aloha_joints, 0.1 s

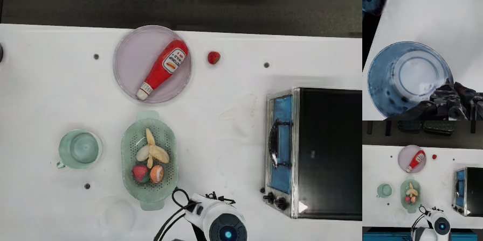R joints -21 -10 2 -168 -15 152 -116, 274 -113 119, -13 -6 -99, 92 38 -14, 4. Camera 509 24 1058, 4 -3 -100, 2 -100 3
[-0.362, -0.179, 0.034, -2.940, -0.265, 2.646, -2.026, 0.05]

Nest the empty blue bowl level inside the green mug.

[-0.323, -0.319, 0.024, -2.936, -0.198, 2.499, -2.072, 0.00]
